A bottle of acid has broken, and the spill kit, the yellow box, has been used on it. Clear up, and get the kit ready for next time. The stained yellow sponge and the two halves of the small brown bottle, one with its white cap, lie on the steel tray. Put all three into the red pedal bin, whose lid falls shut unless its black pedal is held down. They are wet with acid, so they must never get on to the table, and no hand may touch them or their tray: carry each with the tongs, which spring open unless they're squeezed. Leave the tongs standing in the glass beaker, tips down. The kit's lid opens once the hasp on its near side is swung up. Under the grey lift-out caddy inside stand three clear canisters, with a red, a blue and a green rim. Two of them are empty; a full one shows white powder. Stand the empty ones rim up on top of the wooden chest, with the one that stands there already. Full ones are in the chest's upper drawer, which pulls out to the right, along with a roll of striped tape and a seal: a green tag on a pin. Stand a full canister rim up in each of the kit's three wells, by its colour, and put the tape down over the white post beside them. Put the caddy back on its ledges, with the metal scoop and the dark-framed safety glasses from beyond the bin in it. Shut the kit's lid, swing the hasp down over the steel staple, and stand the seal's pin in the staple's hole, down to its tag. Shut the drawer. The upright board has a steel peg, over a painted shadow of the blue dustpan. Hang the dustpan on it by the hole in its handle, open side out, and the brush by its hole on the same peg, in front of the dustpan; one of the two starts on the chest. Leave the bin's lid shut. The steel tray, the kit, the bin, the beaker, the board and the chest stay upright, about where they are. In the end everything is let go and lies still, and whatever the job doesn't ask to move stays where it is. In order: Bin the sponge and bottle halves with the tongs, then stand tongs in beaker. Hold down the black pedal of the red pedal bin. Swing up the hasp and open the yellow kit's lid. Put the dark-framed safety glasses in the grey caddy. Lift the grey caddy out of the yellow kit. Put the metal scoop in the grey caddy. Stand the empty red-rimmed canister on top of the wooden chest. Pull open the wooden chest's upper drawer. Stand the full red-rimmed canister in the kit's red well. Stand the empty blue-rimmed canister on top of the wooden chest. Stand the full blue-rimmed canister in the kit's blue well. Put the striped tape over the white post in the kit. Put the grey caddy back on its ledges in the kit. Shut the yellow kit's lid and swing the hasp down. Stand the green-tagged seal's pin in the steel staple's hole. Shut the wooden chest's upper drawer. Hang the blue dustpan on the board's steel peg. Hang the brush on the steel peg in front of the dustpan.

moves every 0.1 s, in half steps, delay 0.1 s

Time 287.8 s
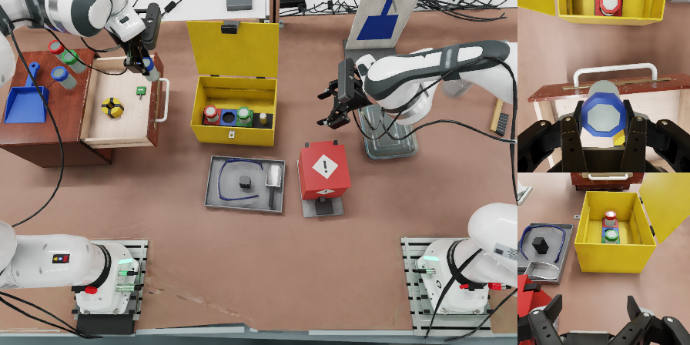C571 R535720376430571505508501600089e647605311 L411692399502600498494498400046e376594289

L563506461506498504490
L573508459506498504490
L560506468506498504490
L562510468506498504490
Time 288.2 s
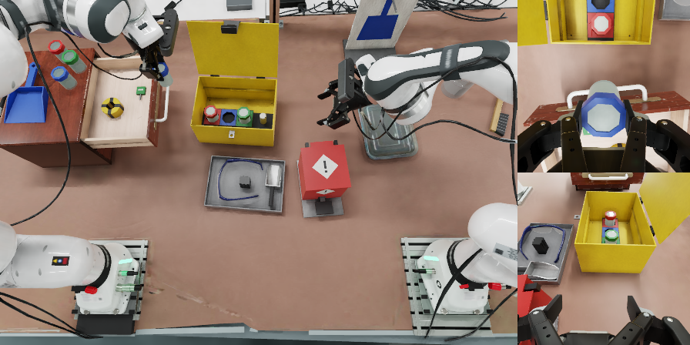C571 R535720376430571505508501600089e647605311 L424693393502600497491497400046e379594288

L563516470506496504490
L571520468506496504490
L557520476508496503490
L562526480508498503490
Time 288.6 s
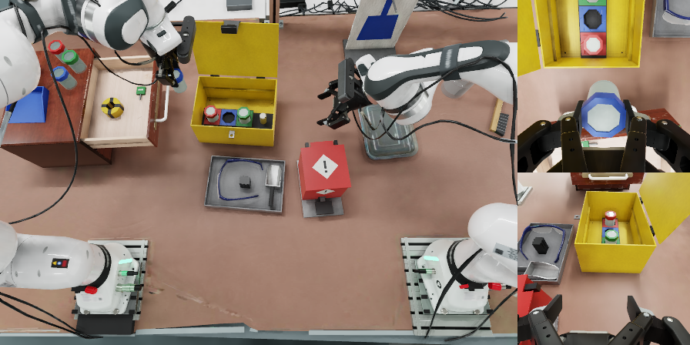C571 R535720376430571505508501600089e647605311 L435693388502600497491497400046e381594287

L564534481508498503490
L573540481508496503490
L559538488506496504490
L562544489506498504490
